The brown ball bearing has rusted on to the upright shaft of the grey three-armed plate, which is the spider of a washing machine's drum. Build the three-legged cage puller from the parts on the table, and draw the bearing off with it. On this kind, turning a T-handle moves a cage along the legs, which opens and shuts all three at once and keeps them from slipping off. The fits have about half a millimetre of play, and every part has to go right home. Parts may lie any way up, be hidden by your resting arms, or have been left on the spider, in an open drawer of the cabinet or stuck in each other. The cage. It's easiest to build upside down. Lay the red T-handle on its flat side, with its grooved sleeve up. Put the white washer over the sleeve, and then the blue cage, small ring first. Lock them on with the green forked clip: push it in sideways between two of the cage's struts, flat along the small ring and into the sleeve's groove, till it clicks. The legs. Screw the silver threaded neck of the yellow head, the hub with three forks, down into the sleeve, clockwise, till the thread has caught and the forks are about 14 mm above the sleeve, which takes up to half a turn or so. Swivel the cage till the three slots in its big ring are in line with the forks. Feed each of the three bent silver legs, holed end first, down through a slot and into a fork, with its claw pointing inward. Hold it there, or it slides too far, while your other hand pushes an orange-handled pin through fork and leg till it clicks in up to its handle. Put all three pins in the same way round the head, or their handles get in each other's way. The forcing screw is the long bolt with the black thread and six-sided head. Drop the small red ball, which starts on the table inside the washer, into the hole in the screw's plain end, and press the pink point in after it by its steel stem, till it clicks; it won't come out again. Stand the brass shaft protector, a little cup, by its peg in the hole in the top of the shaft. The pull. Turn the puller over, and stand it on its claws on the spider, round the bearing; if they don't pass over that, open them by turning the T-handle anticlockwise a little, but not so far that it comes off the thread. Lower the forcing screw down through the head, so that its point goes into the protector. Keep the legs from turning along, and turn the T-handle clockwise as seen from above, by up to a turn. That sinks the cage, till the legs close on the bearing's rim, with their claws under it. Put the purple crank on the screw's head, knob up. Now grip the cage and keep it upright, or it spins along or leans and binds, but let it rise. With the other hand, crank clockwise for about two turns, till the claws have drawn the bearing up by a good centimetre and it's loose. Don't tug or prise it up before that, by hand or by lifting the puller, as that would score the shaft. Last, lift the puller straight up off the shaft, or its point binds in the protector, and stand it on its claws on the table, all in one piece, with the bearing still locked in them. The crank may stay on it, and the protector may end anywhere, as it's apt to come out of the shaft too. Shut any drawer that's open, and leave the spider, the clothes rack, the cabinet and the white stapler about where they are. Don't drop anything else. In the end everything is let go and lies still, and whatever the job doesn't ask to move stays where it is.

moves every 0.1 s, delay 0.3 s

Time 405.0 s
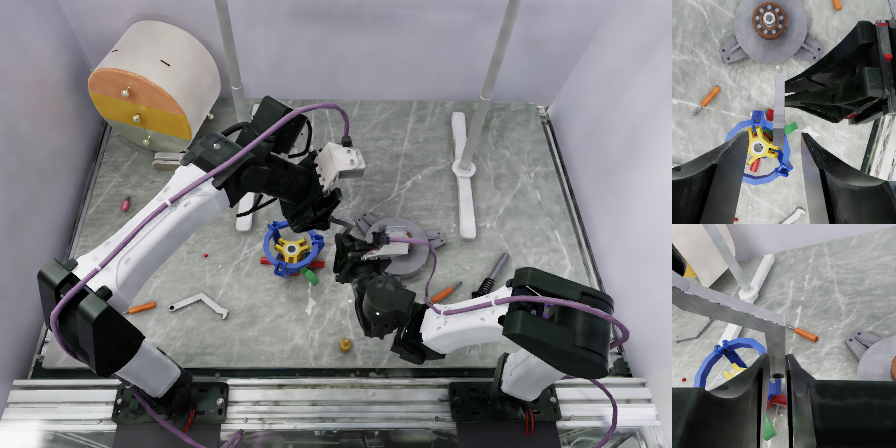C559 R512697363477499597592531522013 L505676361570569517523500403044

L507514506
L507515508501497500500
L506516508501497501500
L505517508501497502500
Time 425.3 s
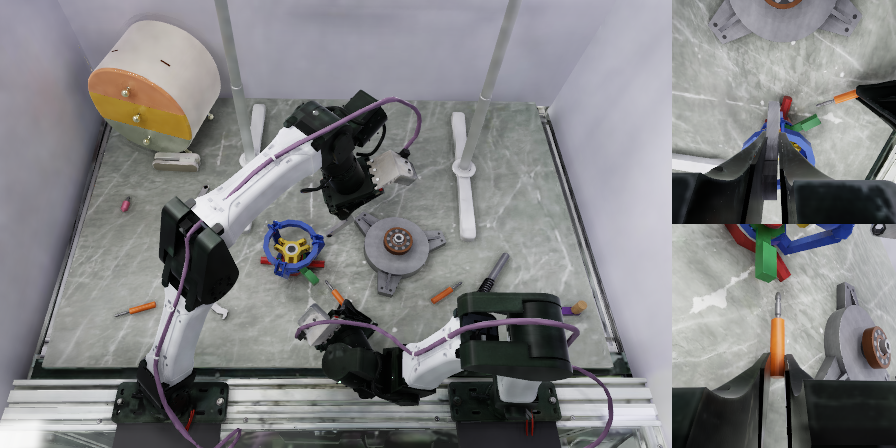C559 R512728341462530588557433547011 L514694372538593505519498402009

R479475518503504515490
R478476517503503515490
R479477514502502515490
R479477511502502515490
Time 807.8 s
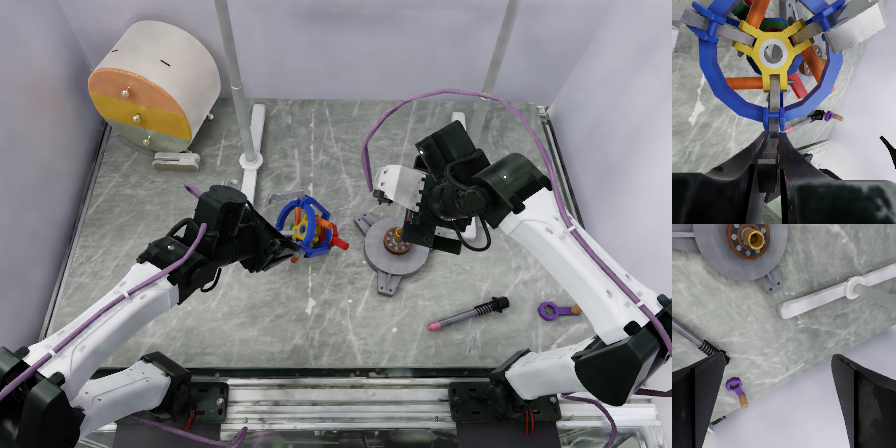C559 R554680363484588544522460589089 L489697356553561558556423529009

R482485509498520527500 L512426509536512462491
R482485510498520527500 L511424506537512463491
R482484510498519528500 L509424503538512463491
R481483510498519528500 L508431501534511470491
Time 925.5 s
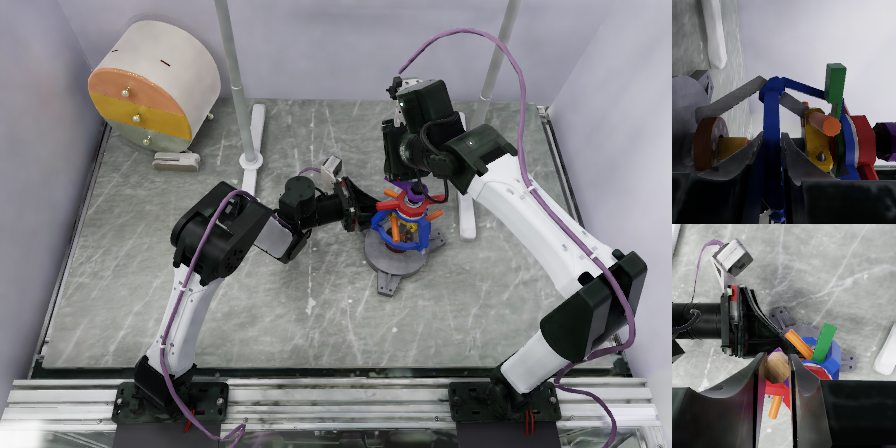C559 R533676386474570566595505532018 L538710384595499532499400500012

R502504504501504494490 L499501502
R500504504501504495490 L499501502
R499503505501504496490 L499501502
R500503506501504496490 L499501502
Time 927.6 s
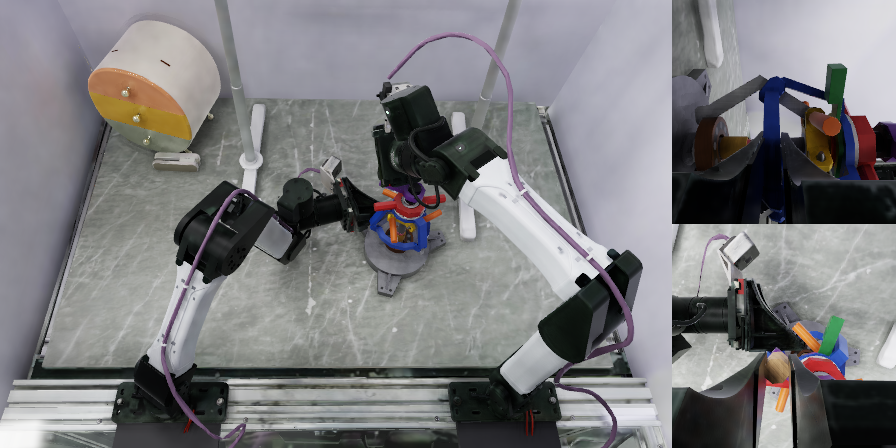C559 R530676384477571567595502530018 L538710384595496530496400500012

R533500530506510491490 L499499486506506499490
R536501529504509490490 L498499489505505499490
R538502526503508488490 L497499492504504499490
R538503521501507488490 L495500496503502499490
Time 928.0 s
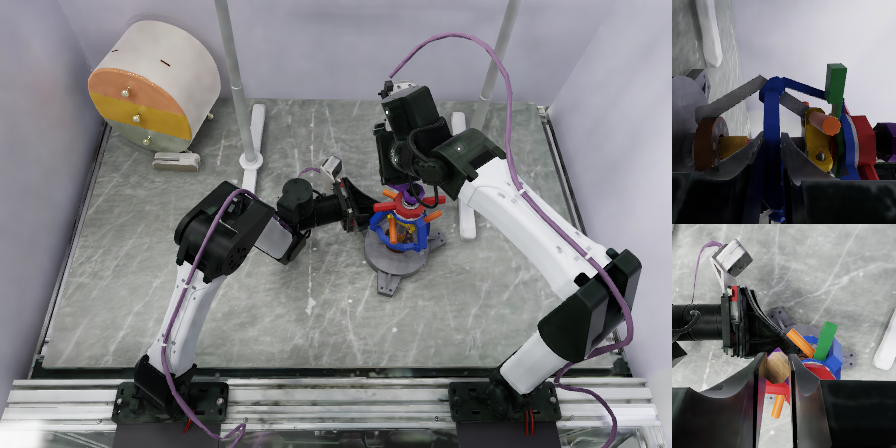C559 R531676386480569569596501527018 L538710384595495530496400498012

R536504517500505488490 L494500499501500499490
R535504513500504489490 L493501503500499500490
R536505511499503488490 L492502506500497500490
R537507508498503488490 L490502508499496500490
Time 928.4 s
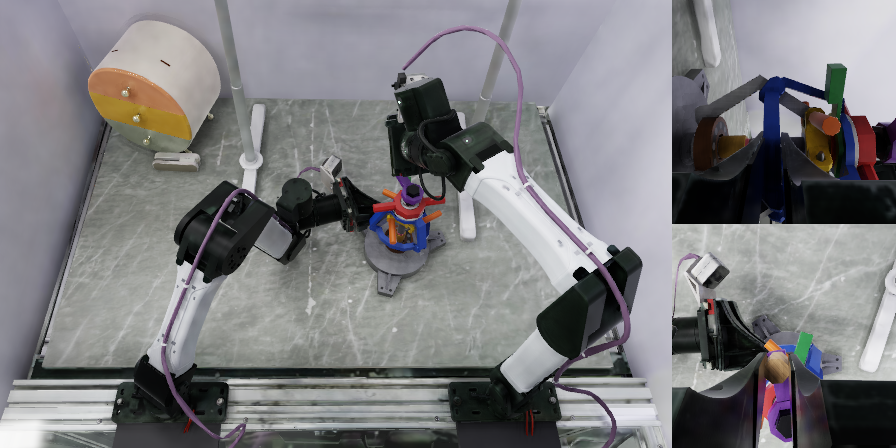C559 R537676390484569571597499523018 L537710384595495529495400498012

R536508504497502488490 L490503511498495500490
R532509500496501490490 L489504515498493500490
R532510497496500490490 L488505518497491500490
R532511494495500490490 L486505521497490500490
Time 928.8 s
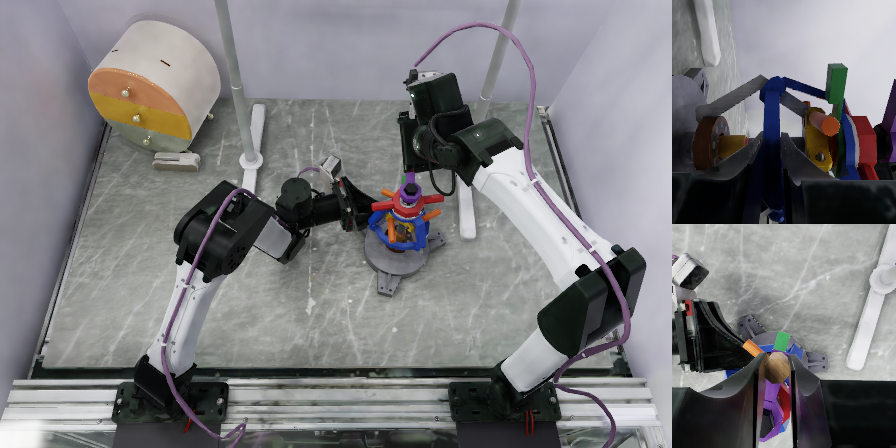C559 R543677392486570570598498521018 L537710384595495529495400500012

R532512491495500490490 L485506524496488501490
R530513489494500490490 L484507526495487501490
R528514487494499491490 L483508529495485501490
R526515486493499491490 L483509531495484502490
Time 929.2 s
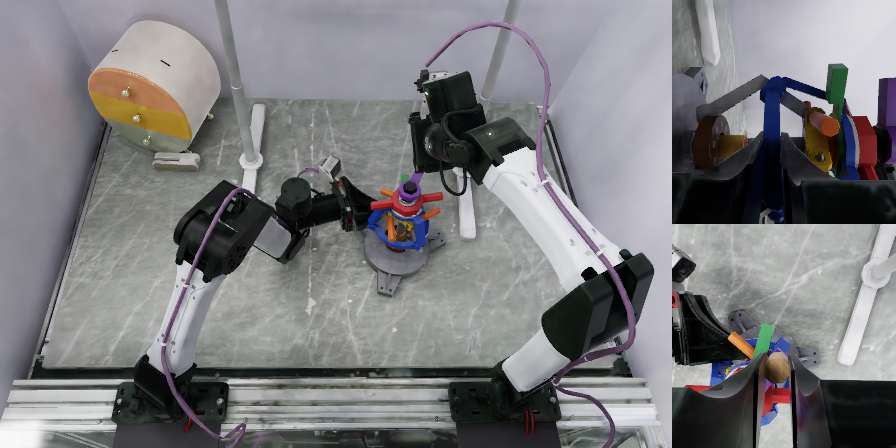C559 R548677391486572568598498522018 L537710385595495530495400502012

R524516486493499492490 L482510532494483502490
R522517487493499492490 L482511533494483502490
R521517487493499492490 L481512534494482502490
R521517487493499492490 L481512536494482503490
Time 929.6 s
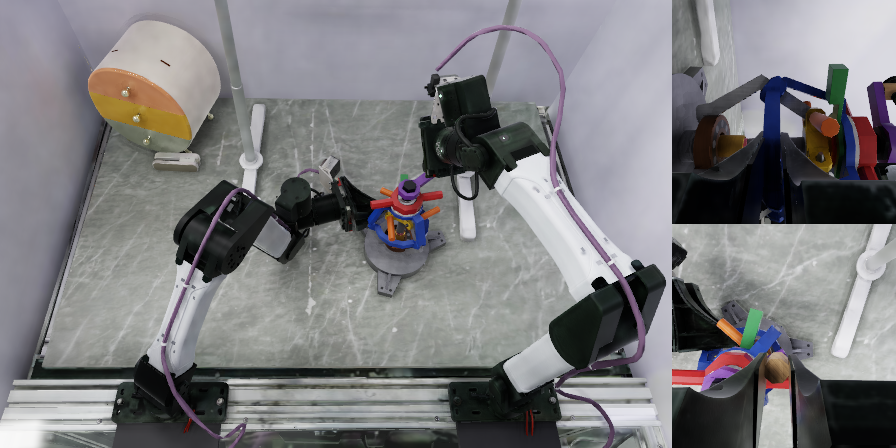C559 R551677389485572567597498523018 L537710385595496530494400503012

R520518487492500492490 L481513537493481503490
R520518487492500492490 L480514537493481503490
R518518489492501492490 L480514537493481503490
R517518490492501491490 L480514537494481503490
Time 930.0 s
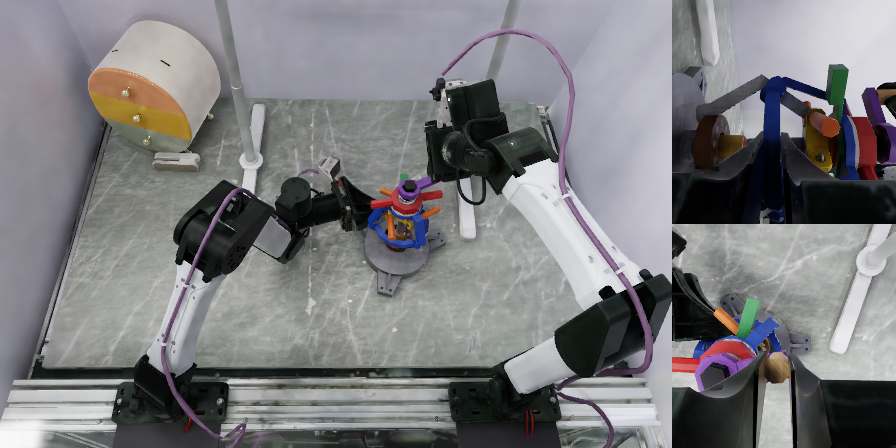C559 R553677386484573567597499525018 L537710385595496530494400504012

R517518492492501491490 L480514537494481503490
R516518492493501491490 L480513537494481503490
R516518492493501491490 L480514536494481503490
R516518492493501491490 L480514537494481503490
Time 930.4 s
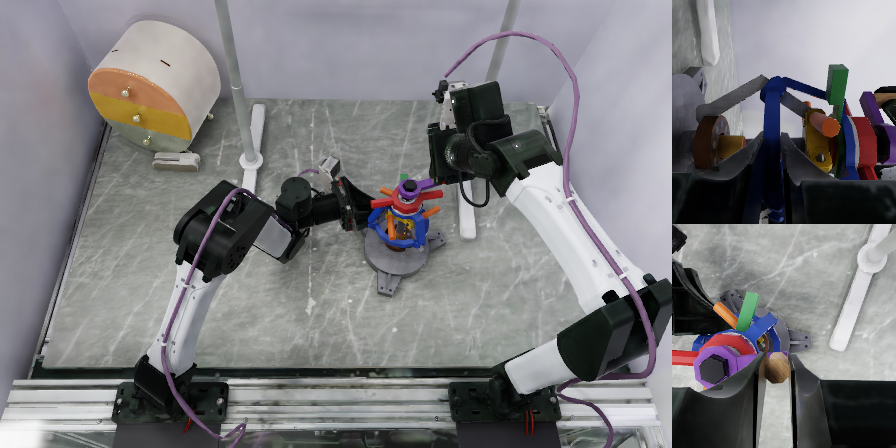C559 R554677385483573566597499526018 L537710385595496530494400504012

R516518493493501491490 L480514537494481503490
R516518493493501491490 L480514537494481503490
R515517491493501493490 L482516532493483504490
R514515488494500494490 L485518528493484505490
R513514486495499495490 L487516525494486504490
R512513486496499496490 L490514521495488504490
R510512488496499497490 L492512518495490504490
R508510490497499498490 L495510514496492504490
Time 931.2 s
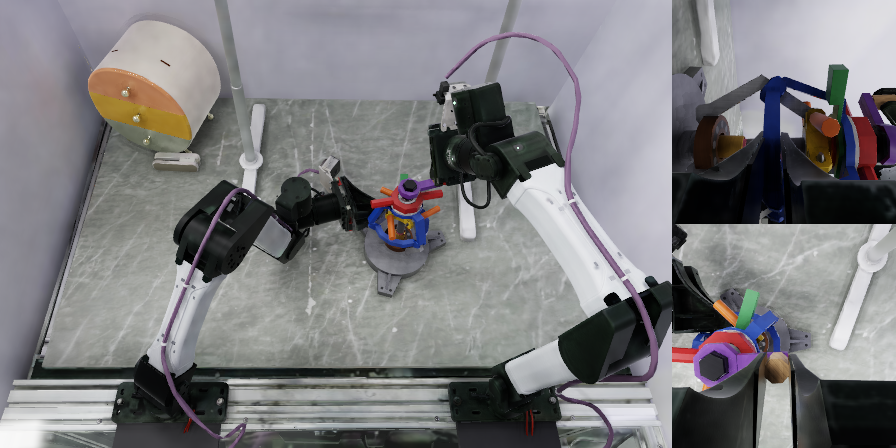C559 R554676384482573566596499526018 L537710385595496530494400504012

R507510488497499498490 L495510514496492504490
R507510485497499498490 L495511514496492504490
R506510483497499498490 L495511513496492504490
R504509482497499498490 L495511513496492504490
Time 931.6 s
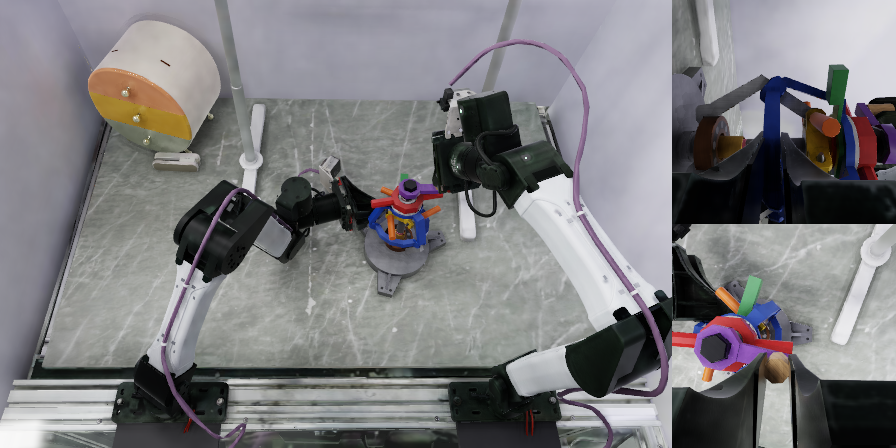C559 R555676381480572566596500528018 L537710385595496530494400504012

R502508481497499498490 L495512512496492504490
R501508480497500498490 L495512511496492504490
R499507480497500498490 L496512510496493504490
R497507481497501498490 L496512510496493504490
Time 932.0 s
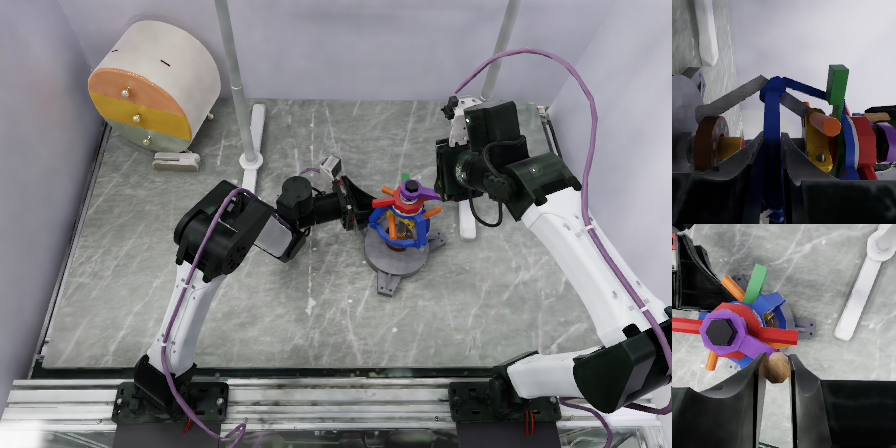C559 R555676377477571567595502530018 L537709385595496530494400504012

R495506482497502499490 L496512509496493504490
R494505484498503499490 L497512508496494504490
R493505486498504499490 L497512507496494504490
R492504488499504499490 L498512506496495505490
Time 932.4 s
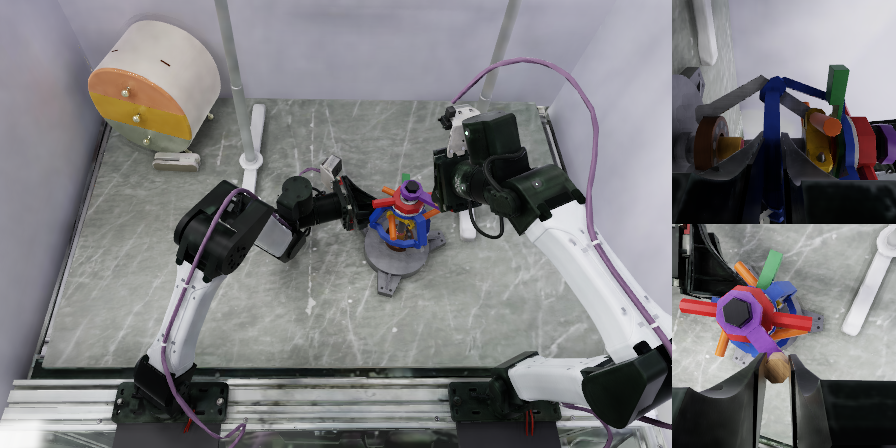C559 R553676372475571566594503533018 L537709385595495529494400503012

R491503490499505499490 L498511505497495505490
R489503491500504499490 L499511504497496505490
R488502493500504499490 L499511503497496505490
R487502495500504499490 L499511502497496505490
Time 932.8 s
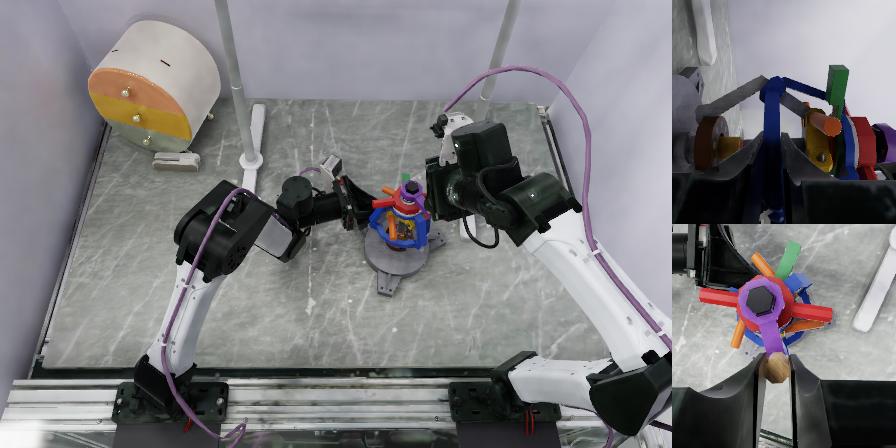C559 R549676368474570566594503534018 L537709385596495529494400503012

R487501498500505499490 L499511502497496504490
R485501500500505500490 L500511501496497504490
R483500502500504500490 L500510500496497504490
R481499504501504500490 L500510500496497504490
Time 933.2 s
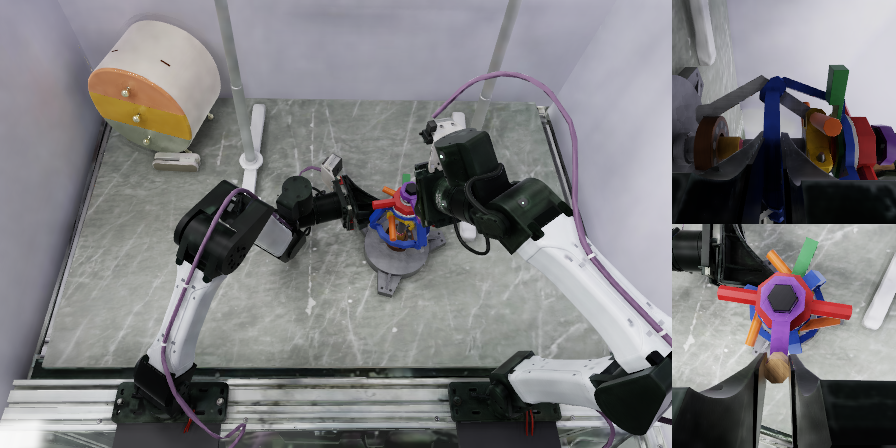C559 R544676365474570567594503533018 L538709385596495529494400501012

R481499507501504500490 L500510499496498504490
R480499508501504500490 L500510499497498504490
R481500511500503501490 L501509498497498504490
R481500513500503501490 L501509498497498504490
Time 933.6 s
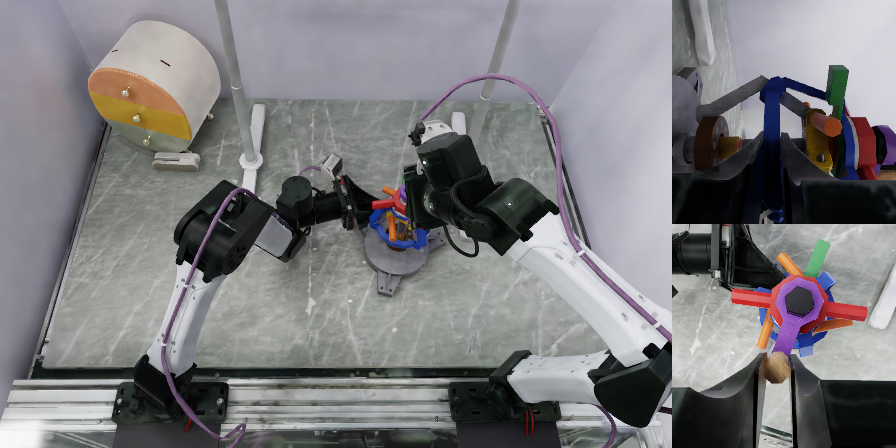C559 R540676364476569568595502532018 L538709385596494528494400501012

R481500515501503501490 L501509497497498504490
R482500517501504500490 L501508497497499504490
R483500520502504500490 L501508497498499504490
R484500522502504500490 L501508497498499504490
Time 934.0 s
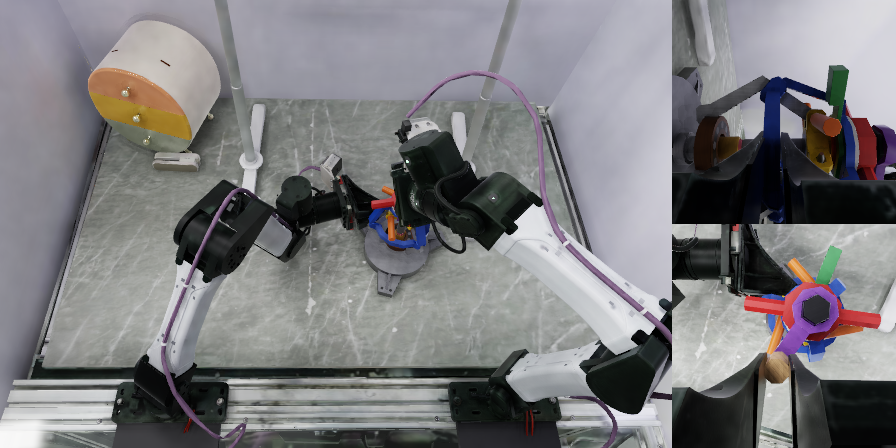C559 R536676366477570568595501531018 L537709385596494529494400501012

R487500524502504500490 L501508497498499504490
R488500526502504500490 L501508497498499504490
R491501528503504500490 L500507497498499504490
R492501528503504500490 L500507497499499503490
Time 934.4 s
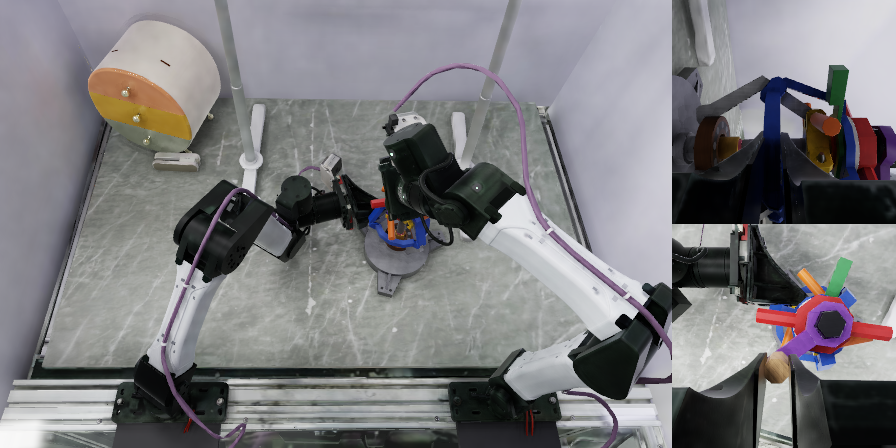C559 R532676368478571567595500531018 L537709385596494529494400502012

R495501529503504500490 L500507498499499503490
R497501530503504500490 L501507498
R499501529503504500490 L500507498
R500501525503503500490 L500507498
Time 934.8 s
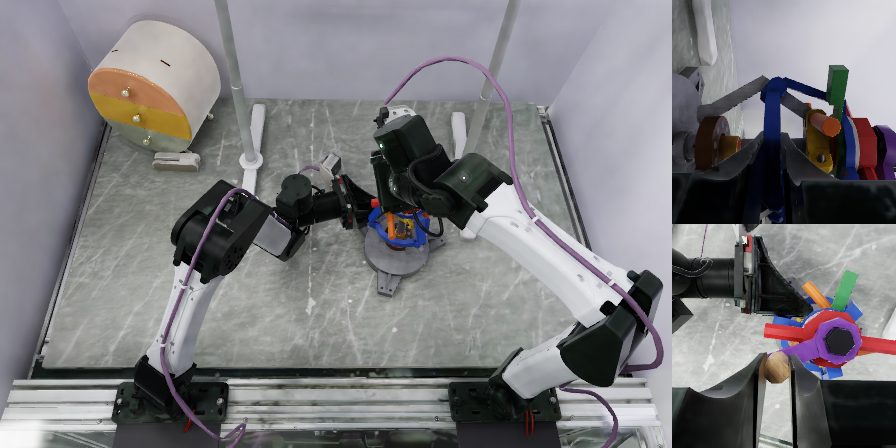C559 R529676372479571567595500531018 L537708385595496529495400503012

R501501525503503499490 L500507498
R502501527503504499490 L500507498
R503502529504504499490 L500507498
R504502528504504498490 L500507498
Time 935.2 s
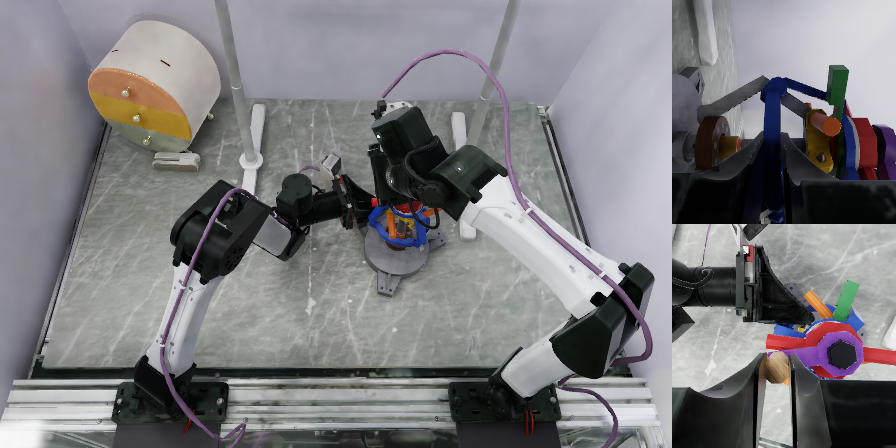C559 R528676374478572566595501531018 L537708385595497530496400504012

R505502525504504498490 L500507498
R505502524504505498490 L500507498
R505502523504505498490 L500507498
R505502523504505498490 L500507498
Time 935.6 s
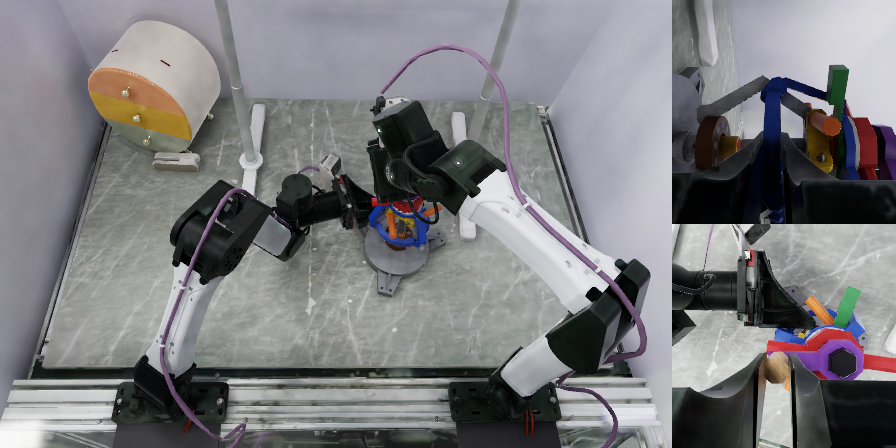C559 R528676376477572565595502532018 L537708385595497530496400504012

R505502522504505498490 L500507498
R505502522504505498490 L500507498
R505502521504505498490 L500507498
R505502522505505498490 L500507498
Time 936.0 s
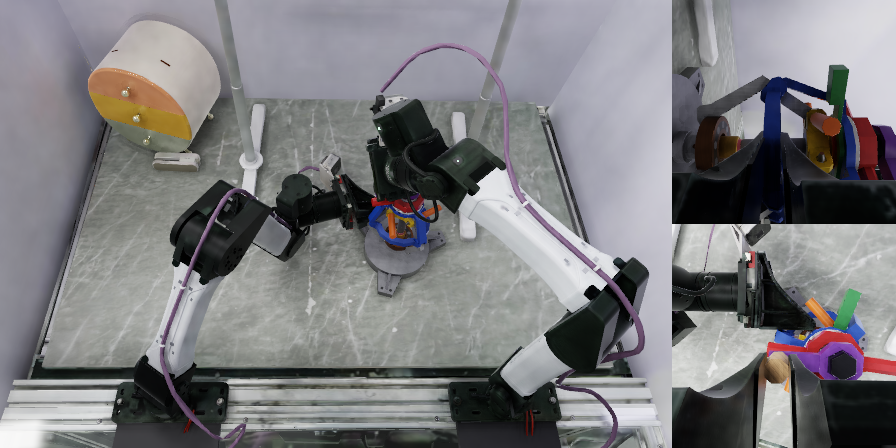C559 R528676377476572565595502532018 L537708385595497530496400504012

R504500517505505498490 L500503499501500501490
R503497513506506498490 L500499499
R504498517505506498490
R505498521505506498490
R506498524505506498490
R506498523505505498490
R507498526505505498490
R508498527505505497490
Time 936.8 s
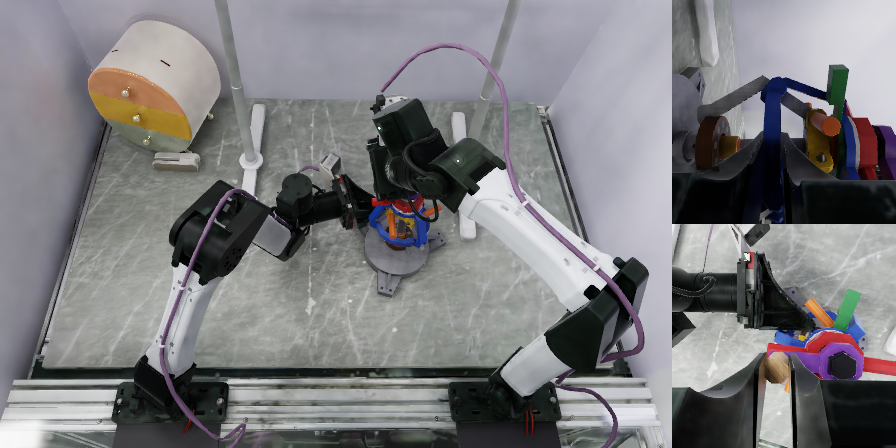C559 R528676377476572565595502532018 L537708385595498531496400504012

R509499529505505497490
R510499529505505497490
R510499527505505497490
R510499525506506497490
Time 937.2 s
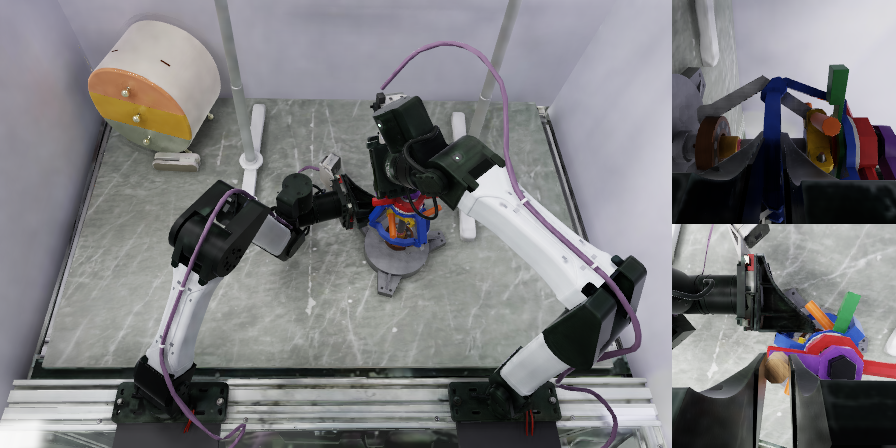C559 R528676378476573564595503532018 L537708385595498531497400504012

R510499525506506496490
R510499524506506496490
R511499524506506496490
R511498524506506496490
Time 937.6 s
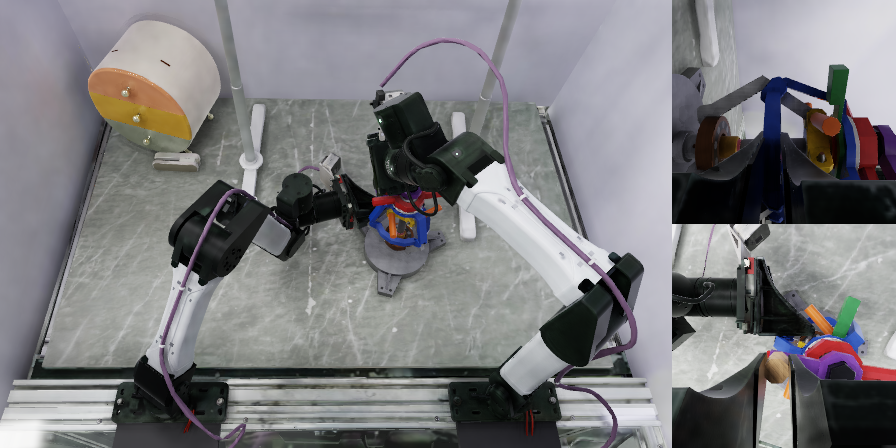C559 R528676379475573564594503533018 L537708385595498531497400503012

R510498524506506497490
R511498524506506497490
R506496514507507498490 L501492494505503499490
R502494503509507499490 L503484490509505498490
R503494508508507498490 L503484491508504498490
R507495516508508498490 L502485492507504497490
R508495524506507498490 L502485493504504497490
R508496528506506497490 L502486494503504497490
R511496531505506497490 L502486494503504497490
R513496533505506497490 L502486495503503497490
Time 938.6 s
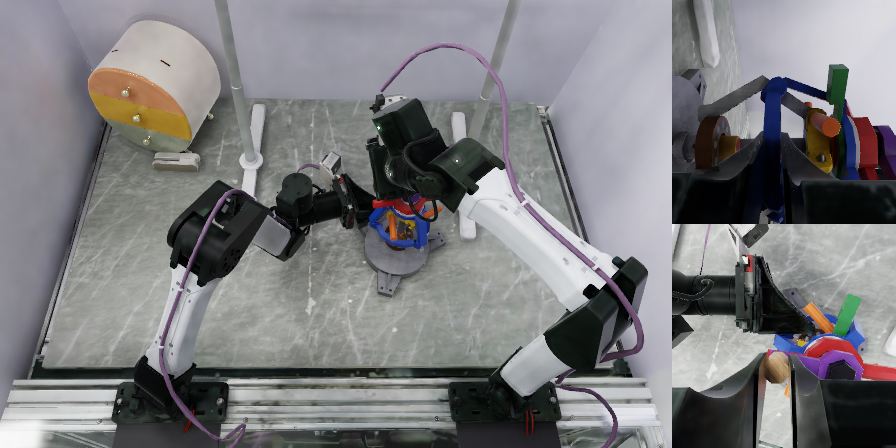C559 R528676377477572565595502532018 L537708385595498531498400499012

R516497532505505497490 L501486495503503497490
R518497531505505496490 L501486496503503497490
R520498530504504495490 L501486497503503497490
R522498530504504495490 L500486497503502496490
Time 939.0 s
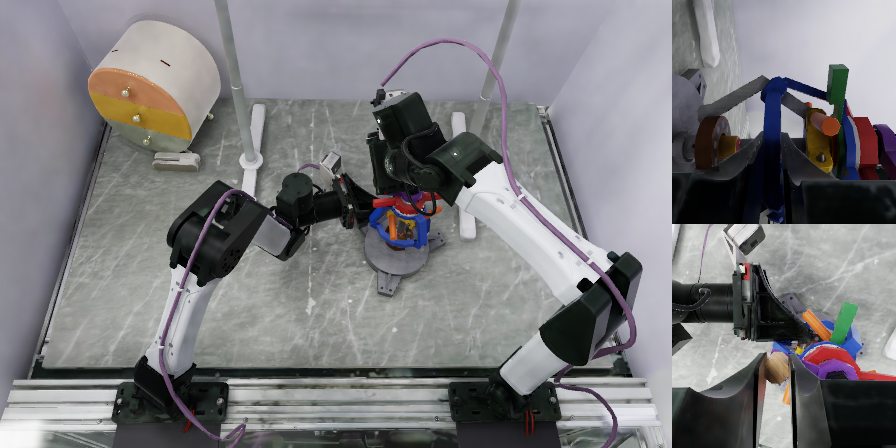C559 R528676380477572565595503531018 L537708385595498531498400500012

R524499529504505494490 L500486497503502496490
R526499527504505494490 L500487498503502496490
R524499523504505494490 L500487497503503496490
R525499521504505493490 L500487497503503496490
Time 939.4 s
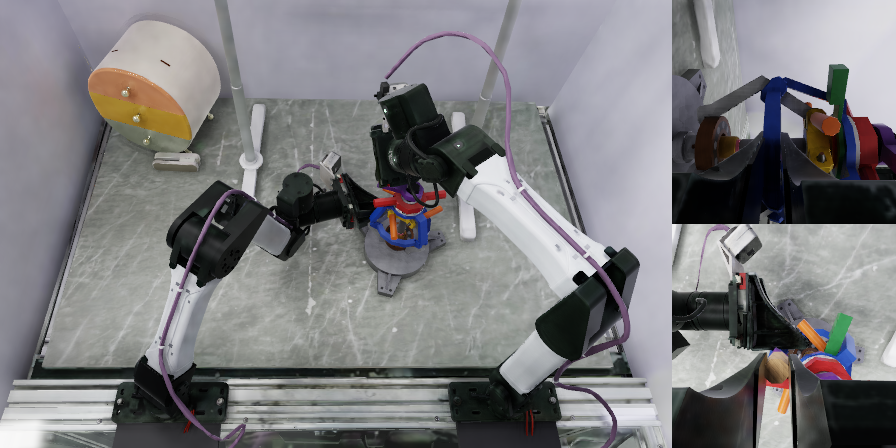C559 R529676384475572565595505531018 L537708385595498531498400500012

R525499520504505493490 L500487497502503496490
R526499519503505493490 L500487498502502496490
R528499519503505493490 L500487498502502496490
R529499518503505493490 L499487498502502496490
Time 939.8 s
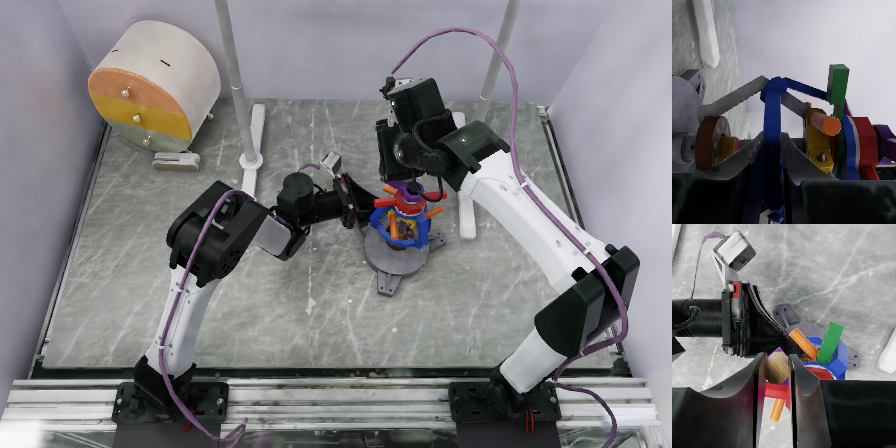C559 R531676386474572565595505532018 L538707385595498531498400500012

R527498517504504494490 L499488498501503496490
R523498515504504493490 L499488498501503497490
R520499512503504493490 L499489499501502497490
R517499509503503493490 L499489500501501497490
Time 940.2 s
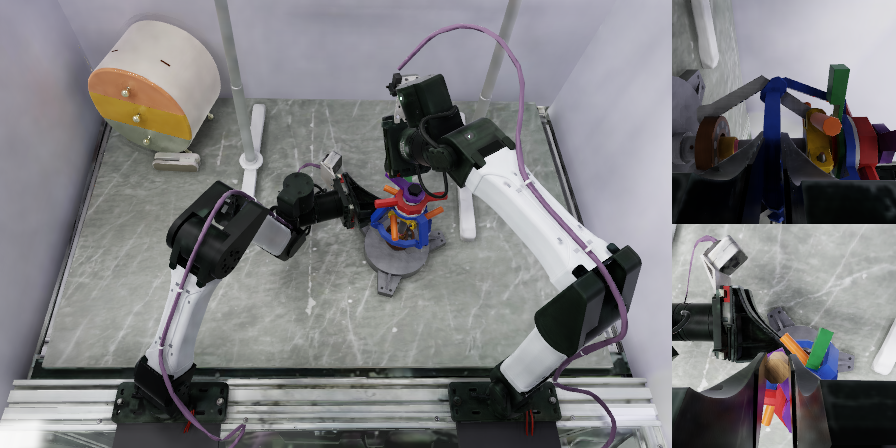C559 R534676388475572565595506531018 L538707384595498531498400498012

R516499509503503494490 L499489500501501497490
R516499509503503494490 L500490500500501497490
R515499509503504494490 L500490500501501497490
R514499508502504495490 L500490501
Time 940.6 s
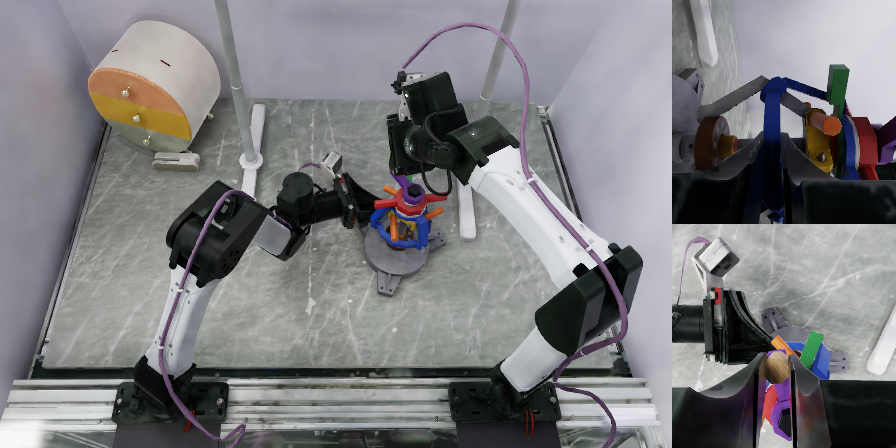C559 R535676389475572565595505531018 L538707384595498530498400498012

R509499506502503496490 L500491501
R508499506502502496490 L500491501
R507499505502502497490 L500491501
R506499505502502497490 L501491501
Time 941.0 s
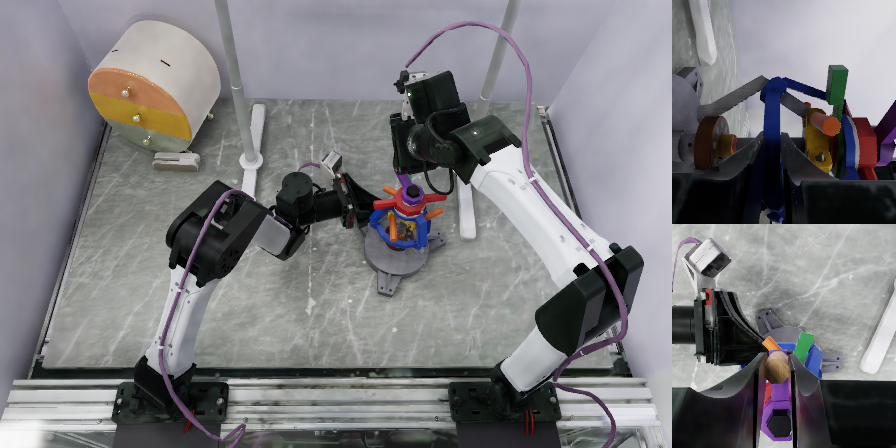C559 R537677390477572566595503530018 L537707384596497529498400499012

R506499504502502498490 L500491501
R505499504501502498490 L501491501
R504499504 L501491501
R504499504 L500491501
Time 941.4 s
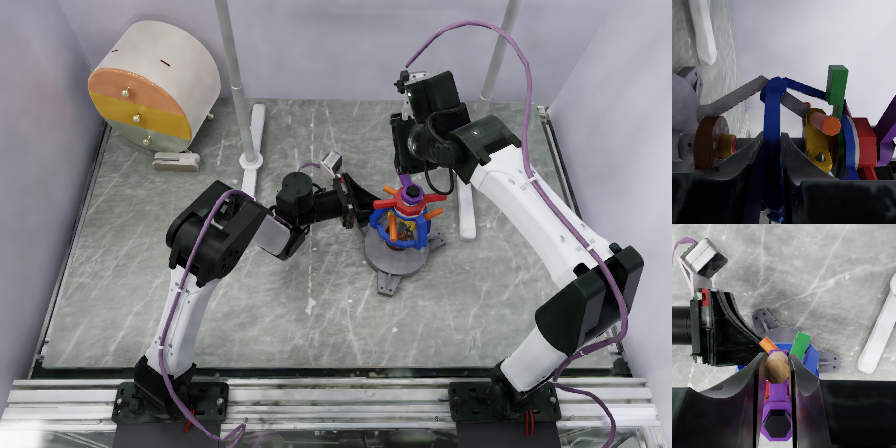C559 R538677390478572566595501530017 L537707384596497529498400499012

R504499503 L500491501
R504499503 L500491500
R503499503 L501491500
R501499501501500500490 L501494500
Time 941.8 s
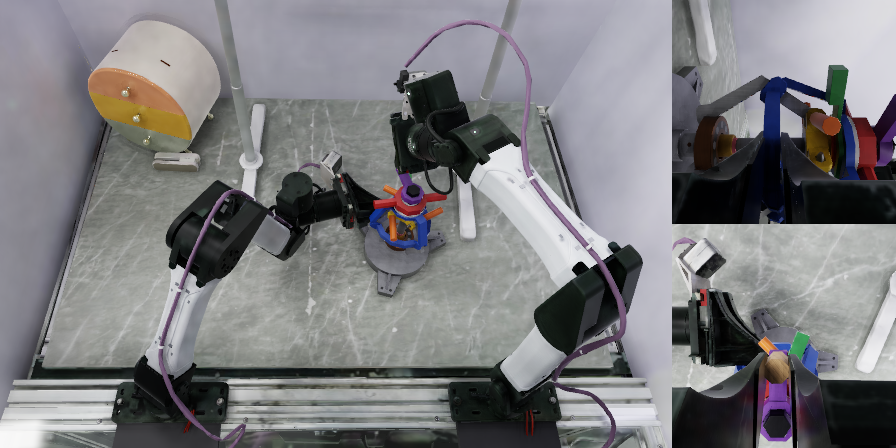C559 R538677391479572566596501529017 L537707384596498529498400499012

R500500500 L501496500501500499490
R499500499500500500517 L501499500
R500500500500500500517 L501501500
R500500500500500501516
R493498499500498503500
R491492502500498504500
R490486505500498504500
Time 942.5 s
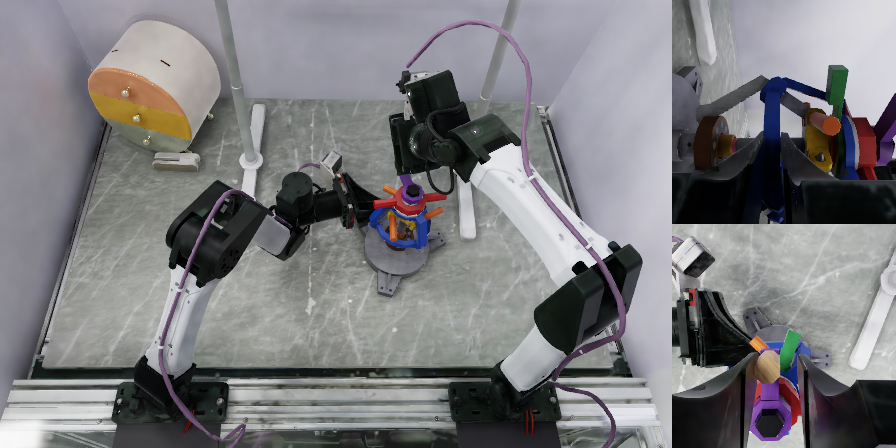C559 R540677391483573566596498528033 L537707384596498529498400500012

R489475511500498504500
R487466515502498504500
R488470506501490504540 L502501499
R490476495500483504540 L502501499
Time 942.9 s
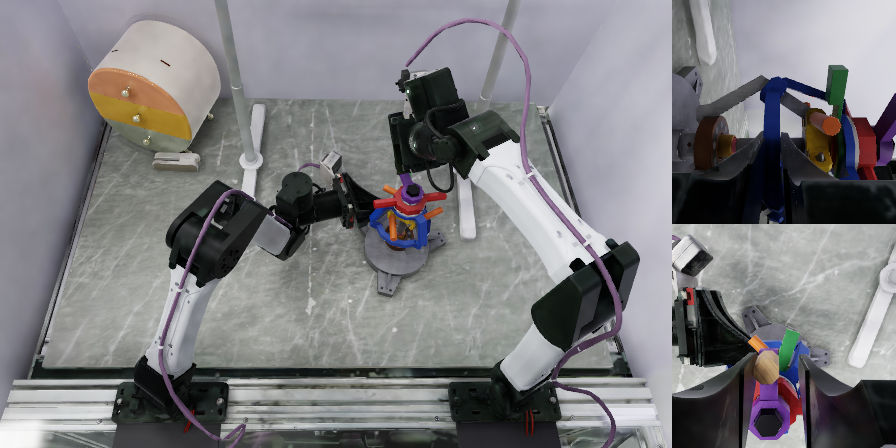C559 R540677391484574565596497527034 L537707384595498530498400500012

R491485481497476503528 L502501499
R483490473495470504500 L502501499
R479488470495467506500 L502501499
R479486469495467507500 L502501499
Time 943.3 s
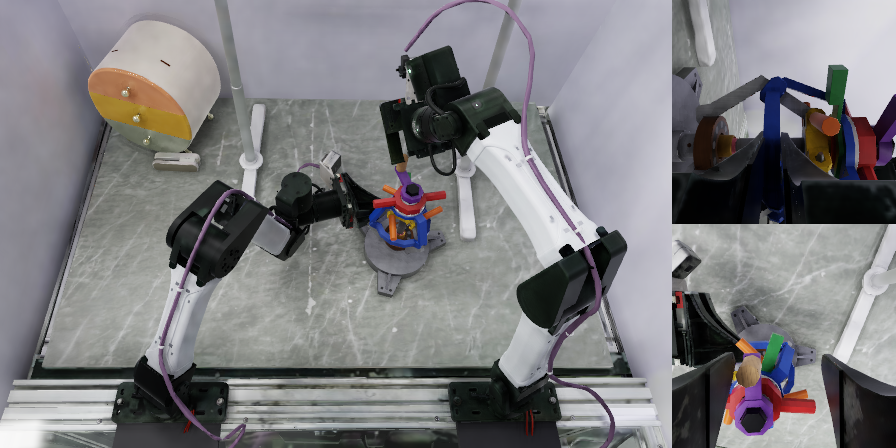C559 R543674394486578562595492531073 L537707384595497530497400499012

R479484468495467508500 L502501499
R478483467495466508500
R477482467495466509500
R478484466495468509500
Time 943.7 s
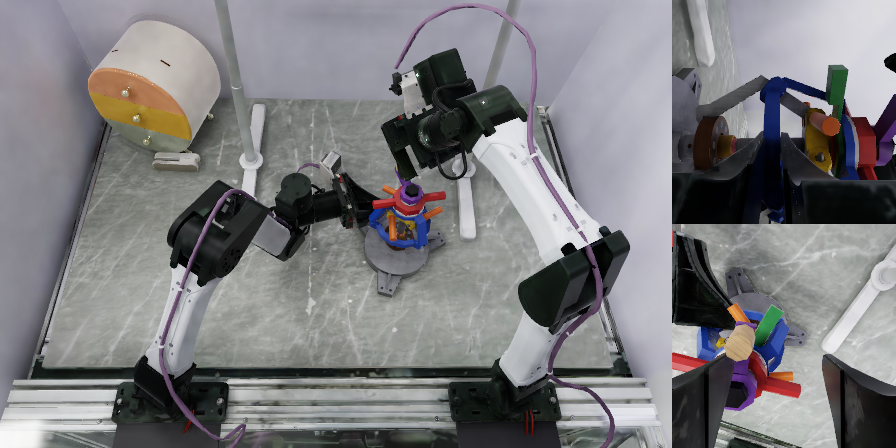C559 R546677388480585548585490552074 L537707384595496530496400498012

R479486469495474509500
R479492472495480509500 L500502502
R480495474495485509500 L500502503497499501490
R481499475494488509500 L499503503497499502490
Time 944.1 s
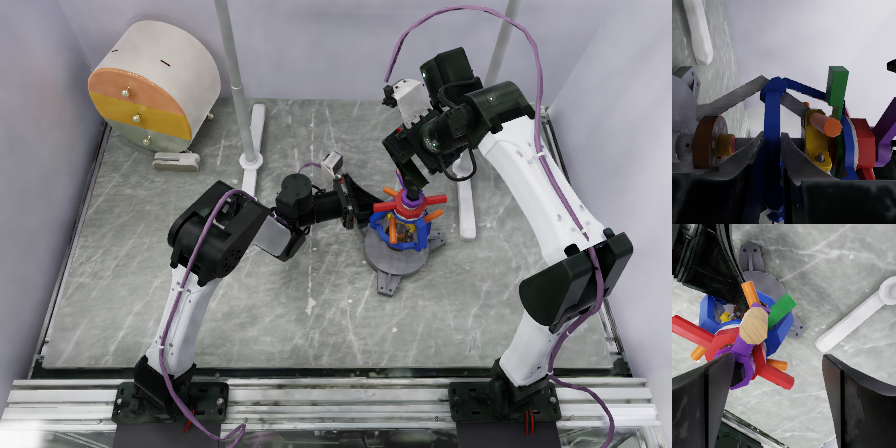C559 R545676384471588539569491571074 L538706383596495528496400496012

R482502474494490509500 L499503503497499502490
R483504474493491509500 L499503503497499502490
R483507474492492509500 L499503503497499502490
R483509473491492508500 L499503503497499502490
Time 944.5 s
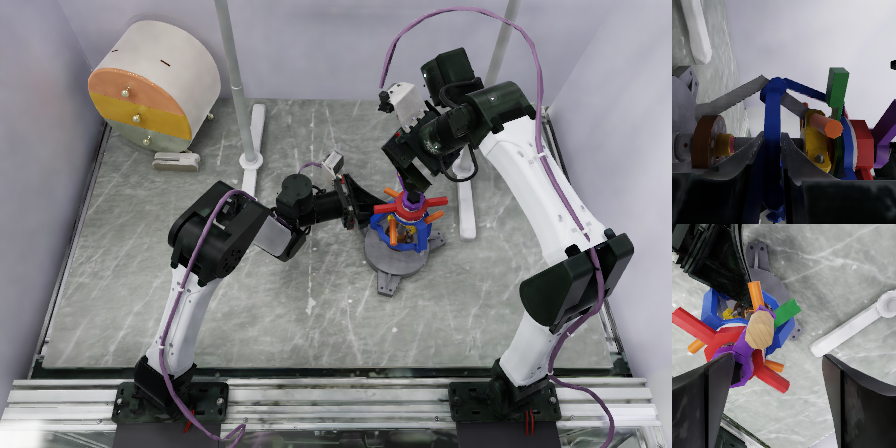C559 R545676383468587537562490578074 L538706383596495528496400496012

R483509473490492508500 L499503503497499501490
R483507473489493507500 L499503503497498501490
R483506472489493507500 L499503503497498501490
R484506472489493507500 L499503503497498501490
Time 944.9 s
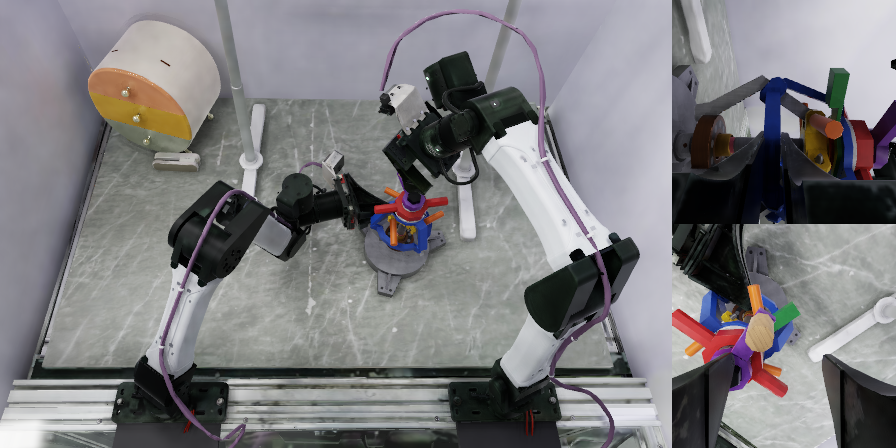C559 R545677384466586539561489578073 L538706383596495527496400496012

R484506472489493507500 L499503503498498501490
R484506471488494507500 L499503503498498501490
R484506471488494507500 L499503502498498501490
R484506471488494507500 L499503502
